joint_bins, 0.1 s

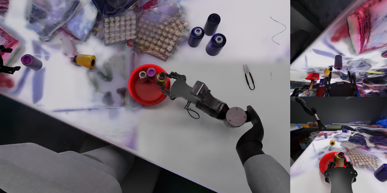R joints 47 52 -97 -71 61 -42 42, 381 -102 111, 18 97 -17, 98 -17 4, 33. L joints -77 113 115 -108 132 -8 34, 255 434 116, 43 -36 -83, 64 77 0, 70. Camera 215 -142 856, 12 11 -99, 37 -93 -5

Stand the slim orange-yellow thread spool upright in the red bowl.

127 126 128 131 128 127 128 63 128 128 128 128 128 128 128 255
